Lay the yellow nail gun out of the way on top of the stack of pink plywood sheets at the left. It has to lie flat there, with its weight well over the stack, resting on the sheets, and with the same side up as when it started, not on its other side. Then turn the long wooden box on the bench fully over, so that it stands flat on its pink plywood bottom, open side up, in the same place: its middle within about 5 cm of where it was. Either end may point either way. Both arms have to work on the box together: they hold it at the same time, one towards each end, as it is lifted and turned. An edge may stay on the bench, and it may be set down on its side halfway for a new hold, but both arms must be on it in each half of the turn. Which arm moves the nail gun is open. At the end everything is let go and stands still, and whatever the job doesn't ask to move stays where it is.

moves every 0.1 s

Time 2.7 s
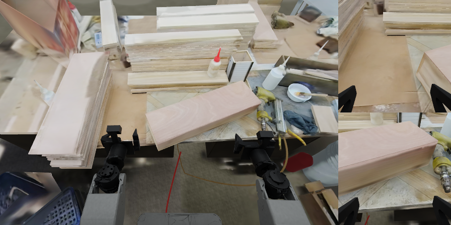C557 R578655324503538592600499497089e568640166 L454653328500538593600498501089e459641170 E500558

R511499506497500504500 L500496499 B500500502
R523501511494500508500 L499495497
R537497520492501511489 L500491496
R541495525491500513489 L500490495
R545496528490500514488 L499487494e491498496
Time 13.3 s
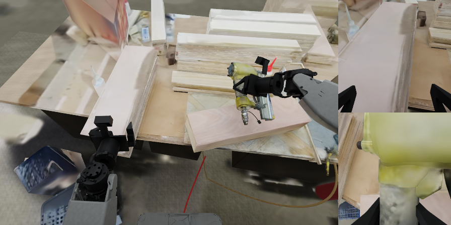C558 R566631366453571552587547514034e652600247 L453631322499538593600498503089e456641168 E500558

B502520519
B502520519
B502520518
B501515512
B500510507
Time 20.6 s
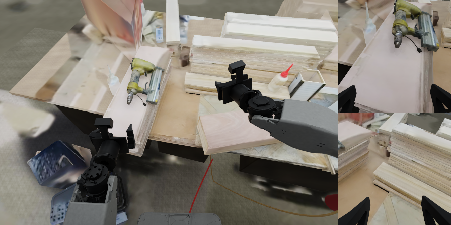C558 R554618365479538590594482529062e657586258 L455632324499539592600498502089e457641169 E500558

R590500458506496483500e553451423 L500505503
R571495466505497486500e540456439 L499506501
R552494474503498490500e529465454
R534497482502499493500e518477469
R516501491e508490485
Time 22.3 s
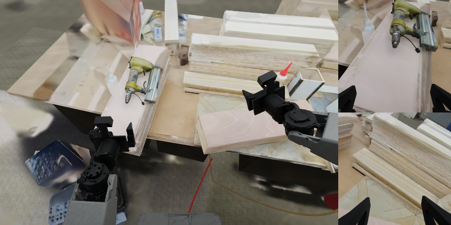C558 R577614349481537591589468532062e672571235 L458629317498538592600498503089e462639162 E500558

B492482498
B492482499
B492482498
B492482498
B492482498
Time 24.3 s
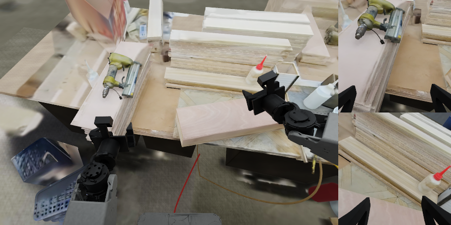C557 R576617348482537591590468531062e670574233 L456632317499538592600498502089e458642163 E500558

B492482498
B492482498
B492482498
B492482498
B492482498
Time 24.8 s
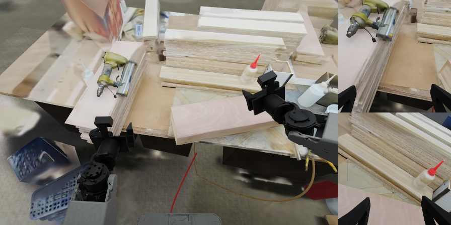C558 R576616351483537591590468530062e668573235 L456631322500538592600498501089e456641168 E500558

B492482498
B492482498
B492482498
B493482498
B494486499
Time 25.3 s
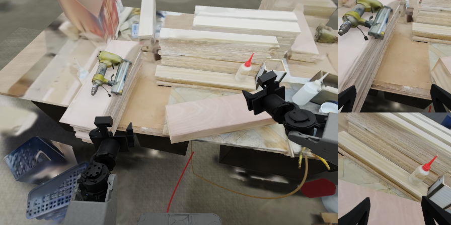C558 R574615352482537591590468530062e667572237 L454631321499538592600498502089e455640167 E500558

B496491499
B498495500
hold
hold
hold
R512508504501494496494 L507505502500505506493
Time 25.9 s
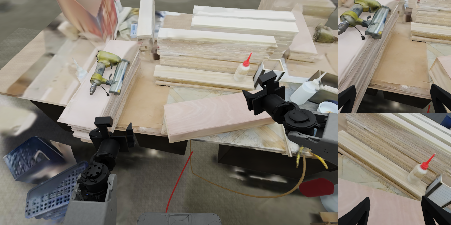C558 R570618351478536591588467534061e666574237 L452633320499538592600498502087e453643166 E500558

R525514507502488491494 L514509503500510512493
R548523512503485485487 L522514505501517519482
R560525516504483481490 L523518507501519523486
R563526517504481480485 L528519509501522527480e423492525
R561526517505479481490 L532520511501525530487e419490536
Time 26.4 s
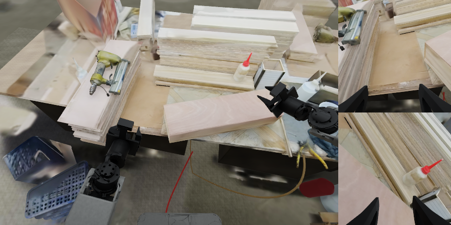C558 R587629356460540583563446556040e669568229 L461639322509540591596522481060e434641168 E500558

R561527517505479481485 L534522512501528533479e416487547
R561528517505479480490 L536524513502530536486e415483557
R559527516505480481485 L538526513502532539479e416480568
R559527515505480482490 L538528513502534541486e421478577
R554531508504482484488 L538531514502534543479e428476584
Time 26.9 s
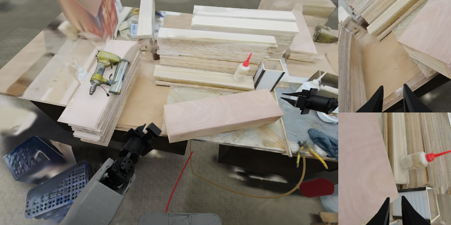C558 R617643362445549567514426566014e669568230 L476645324524544586571553454024e410637184 E500558

R554535502503484486493e494519509 L535531516502534544487e438476589
R543539498502488490490e493522509 L530537517503531541484e454480582
R535550493501490492500e491526511 L527543518503529538491e467484575
R515562492498496496500 L519555518502522531500e483493556
R495557496498498499500 L513564518502516523500e497500539
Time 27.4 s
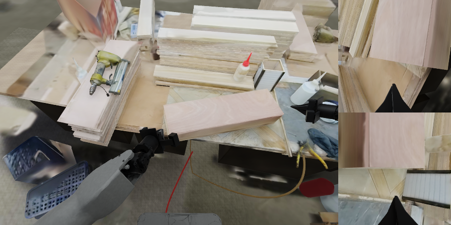C558 R638665361443558558488424563000e666577236 L490661328532555577523575438000e397633207 E500558

R484541504 L506560516501509514500e506506522
R484533505 L499543512500502505500
R492517504 L500516506
R499507502 L504506501
R503501501 L503501500
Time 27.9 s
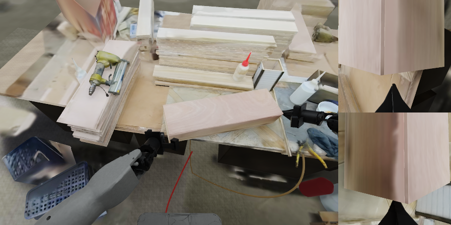C558 R631675363441557557488423563000e661585241 L489675333530558576513577437000e399634212 E500558

R503500501 L502501500
R502500501 L502501500
L502501500
L502501500
L501502500
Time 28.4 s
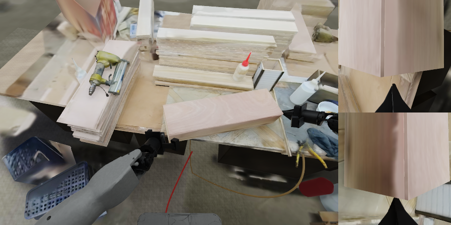C558 R631675363441557557488423563000e661585241 L489675333530557576513577437000e399634212 E500558

hold
hold
hold
R495501499 L509501501
R490501499 L518501502
R486501498 L521501502
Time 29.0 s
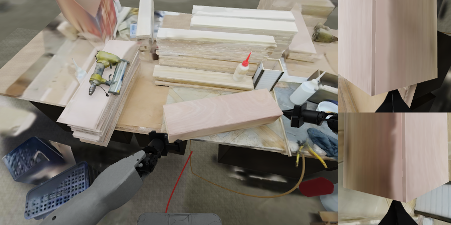C558 R630675363442557558488423563000e662584240 L494676332530557576513577437000e401636213 E500558

R483502496 L516499506
R484503495 L512499505
R481502494 L513499503
R481501497498497501500 L512498500498501498500e510507500
R481499498497496502500 L511497500497502498500e509506499
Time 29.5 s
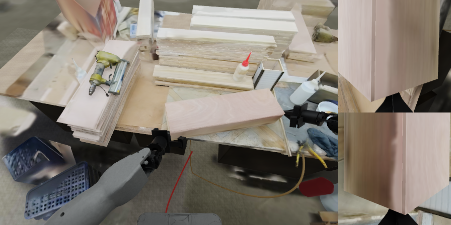C558 R631675362446559560487424564000e663583239 L495676335527559576513576437000e405638215 E500558

R481494496494496502500 L511492496494502496500
R481491493491496501500 L511487493492502496500
R483484487490496501500 L513482486490502495500
R485480483490497502500 L514477483491503495500
R485479478490497502500 L515476478491503495500
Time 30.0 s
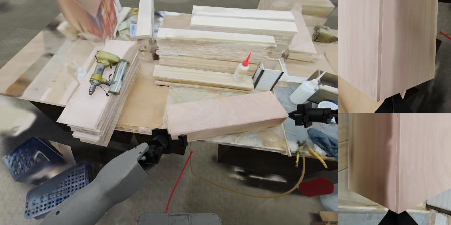C558 R633671356449572547484438577000e665577236 L496672329529571565516563424000e405638216 E500558

R485480476490497502500 L515476475490503495500e504504496
R484480478490497502500 L514477478490502495500e507506496
R484480482490497502500 L515477480491502495500
R484481491491497502500 L515480486492503495500
R481480499493497503500 L511477496493503495500e509506509
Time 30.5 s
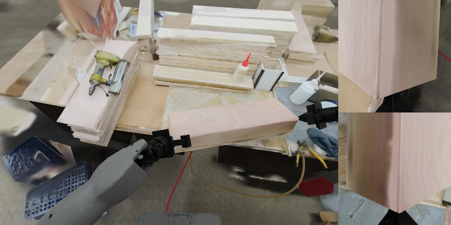C558 R636664346452582532482456588000e668570232 L499664319533580550518547413000e405638217 E500558

R476479511495497504500 L506477510495502496500e514508513
R474479519496497504500 L506478516496501496500
R474483527500497504500 L506482522499501497500
R472485533503497505500 L503483527502502498500
R470489534509497506500 L501488530508502500500e518510508
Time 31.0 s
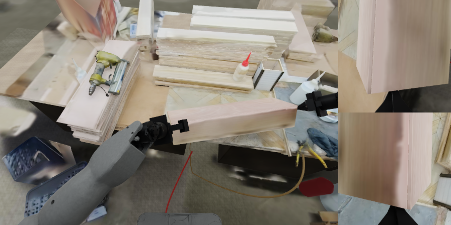C558 R633656356452583530483458589000e666572238 L496656330534581549519545413000e408639225 E500558

R470492534513497507500 L501491531513502501500e521512498
R471499532517496507500e491521511 L505499527516501501500
R474504531518496507500e490524510 L506506522516503502500
R471511529518496508500 L503511522515503502500
R471516525515496507500 L503514521513503502500e512508492
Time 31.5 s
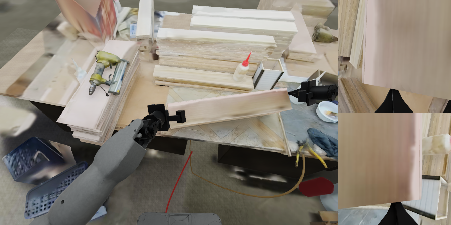C558 R630653375447565555487430570000e663579243 L493653348529562573515572432000e414642224 E500558

R472517520510496505500 L504517517509503502500e513508495
R473519516507495504500 L504518514505502501500
R475517509503495503500 L506517507
R476515504500495503500 L507514503499503499500
R478511501499495503500 L508509501499503499500
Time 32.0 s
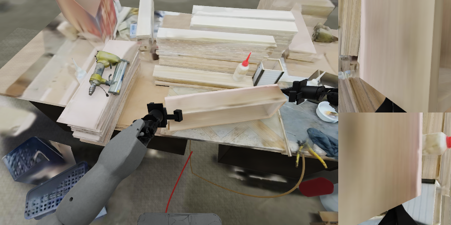C558 R627657382445558560488423563000e658586249 L491658356527557578513578439000e417643223 E500558

R479507501499496503500 L510505499499503498500
R492505502499497502500 L497503495499502498500
R505505503499496502500 L484503491499502498500
R510505504499497501500 L478504490
R513504504 L477506492
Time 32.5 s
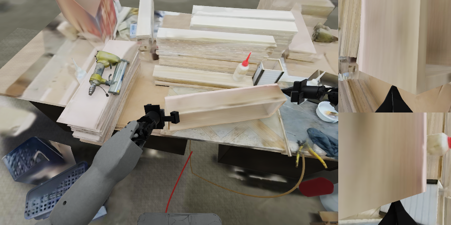C558 R629659383441557557487423563000e657587250 L488658353531556577514577438000e415643219 E500558

R510499490507501501514 L488501484506499503514
R506495476513502502508 L501497473512498505508
R507499455516502502511 L510499456516498506511
R513504445518503500500 L512502449517497506505
R508502447519505501513 L513501453519497506513
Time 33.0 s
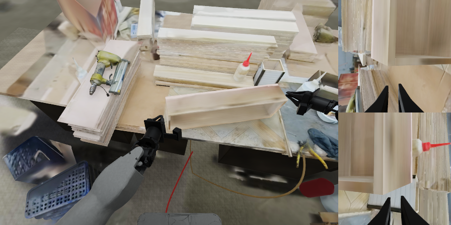C558 R632653373441536572493409540012e663583238 L489654341524537590510591460012e412642204 E500558

R500501451519505502510 L517500460519498506510
R478502465519506502518 L528500480518500505519
R460505477518508502514 L537499498518501504515
R452505485515507503517e495521492 L538497509517501502517
R455505489513505503510e492525494 L534495512515500502511
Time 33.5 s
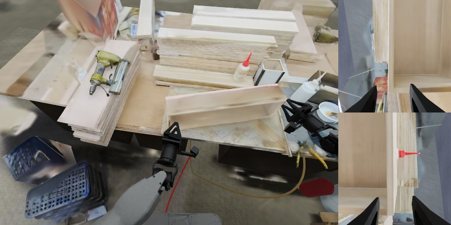C558 R622650359452504588500400504042e666581227 L506653331524504597501600495041e420645197 E500558

R473505492508504502505 L517499508508500502506
R486512492 L503501506
R495509496 L498500502
L497502501
L497502501
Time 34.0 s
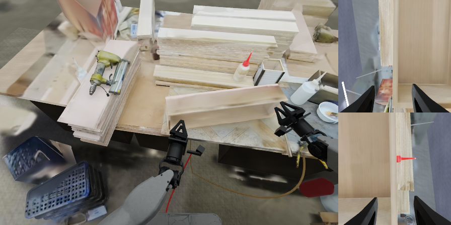C558 R616652357454499589502400500044e665586226 L510652333524500597500600500044e425647199 E500558

L497501501
R500502499 L497501501
L498501501
R500502499
R500502500
hold
R499502500
R499502500
R496502506 L501502511
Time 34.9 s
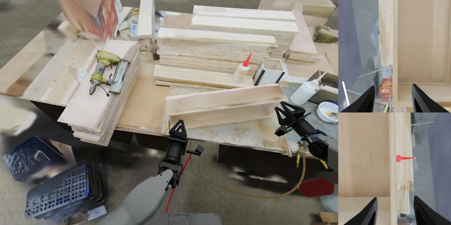C558 R617652357454500589501400501044e664586226 L509652333523500597500600500044e425647200 E500558

R492502513500502500500 L502502522500501500500
R490501519500503500494 L503501532500503499494
R486500522501503501494 L504499536500503499494
R487500521501503501493 L505498533500503500493
R490501519 L506499530
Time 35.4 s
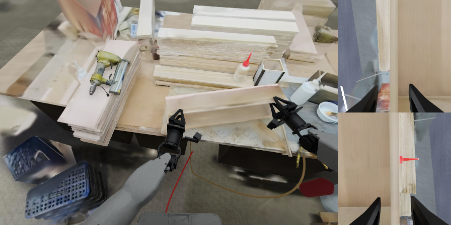C558 R612652364458500591501400501036e662590230 L509653346527500596499600500037e426648210 E500558

R494501511 L504500517
R499500505 L503501506
R500500501500501500465 L503502499500502499465
R501501501500501500465 L503503497500502499465
R501501501500501500481 L501503498500500500481
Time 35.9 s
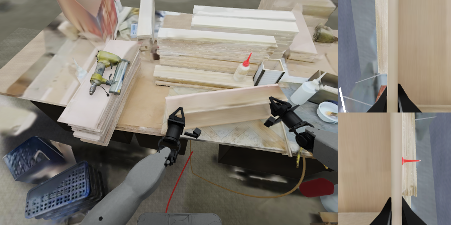C558 R610653367458500591501400501009e661592231 L510653351528500596500600500009e428648214 E500558

R500500500500500501491 L500501499500500500492
R500500500500500501491 L501501500500500500492
R501501501500501500491 L501500499500500500492
R501497501 L500497500
R500494501498500500491 L500493501498500500492
R501489503495500499491 L500489503495500499492
R501486505492500499491 L499486505492500498492
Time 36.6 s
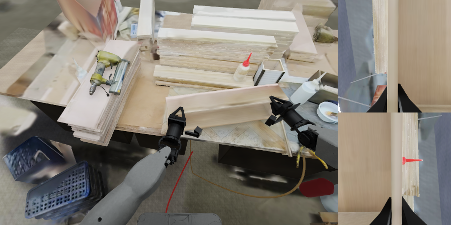C558 R611652367459507591500400507009e662590231 L510651351527507596501600493009e428648214 E500558

R500484507489500499491 L500486506489501497492
R500484509486500498491 L500483509487501497492
R500485510484500498491 L500485510484501497492
R500485511482500497491 L500486511482501496492
R500489511481500497491 L501489512481501496492
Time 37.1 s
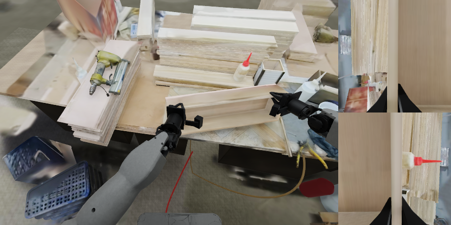C558 R610649370460534585495407536009e665582232 L510649353528533590505593465009e427647220 E500558

R500490512480500497491 L501491512480500496492
R501494513480500497491 L499494513479500497492
R499496514480500497491e492510519 L499498514479500497492
R499499517481500496491e488515524 L498501516480500497492
R497504517480500496491 L497503517480500496492
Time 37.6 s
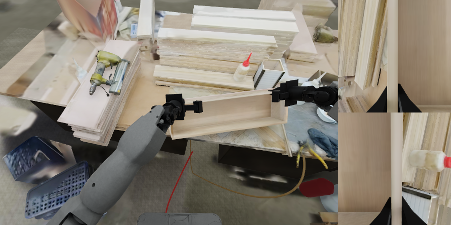C558 R610651373464572559489434574009e661584241 L510651357533568566511567426009e431645237 E500558

R497509516479500496491 L498509516479500496492
R498508519480500496491 L497511518479500497492
R498510521481500497491 L497512519480500497492
R496511521482500497491 L497513519481500497492e518493531
R497514520483500497491 L497516517482500497492e518494527
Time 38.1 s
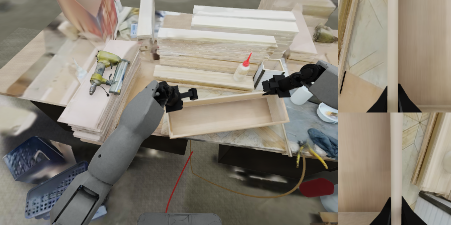C558 R609659378468590529486465593009e651591258 L508659362537585538514535407009e436642251 E500558

R498516518484500496491 L498518515483500497492
R499517516485500496491 L499519513484500497492
R497517515485500497491 L498519513484500498492
R498514514488499497491 L498516511487500498492
R499512512491499498491 L499512510490500498492
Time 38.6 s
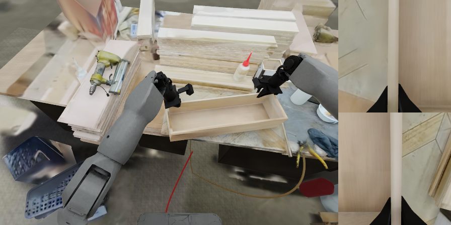C558 R608671383473596500485496599009e634595277 L508671367541591511516505401009e443638262 E500558

R501508509495500498491 L499510506494500499492
R500507505497500498491 L500508504497501499492
R503506503 L499507502
R503506503 L500505502
R503505501 L500502501
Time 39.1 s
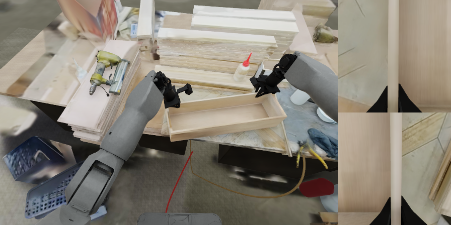C558 R608673384474596495484500599009e629596281 L508674368542590507516500401009e445637264 E500558

R504504500 Le496499503
R504503500501500499536 L499501501500501500537e496499503
R503503501501500499536 L499500501500501501537
R503503500500500499528 L500500501500500500528
R501502500500499499508 L500500501500500500508
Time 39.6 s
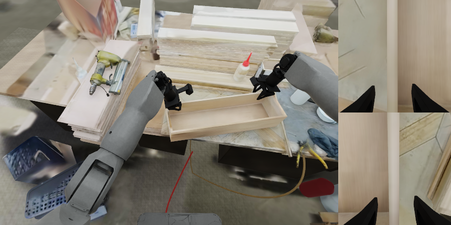C558 R608673385474596496485500599044e629596281 L508674368542591507515501401044e444636265 E500558

R502502500
R501502500
hold
L500502500
L500502500
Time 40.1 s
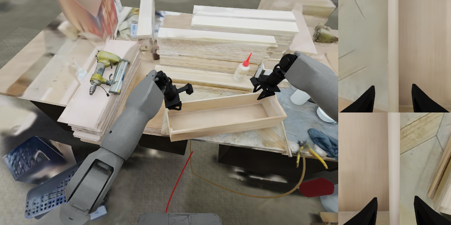C558 R609673385475597496485500599044e629595281 L508673368542591507515501401044e444636265 E500558

hold
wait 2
R503490500 L495491499
R506479500 L490480498
R510465499502501501500 L484467496502499501500
R515455500504502501500 L481460495504499502500
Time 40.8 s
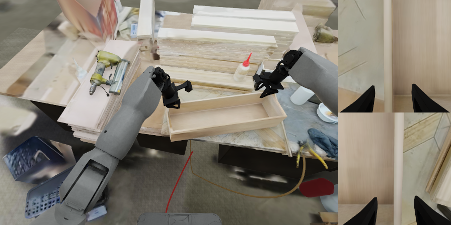C558 R610665384474597497483499599044e634593279 L506665366542591507514501401044e440636265 E500558

R519454487510501501509 L485459485510499505509
R517463479513501502509 L489462475515498509509e463500484
R513476477511500502505e539491458 L496480479509499506505e474501487
R515485471510501501512e537492454 L499488471510499507512
R511489473510501501511 L495494483508498506512
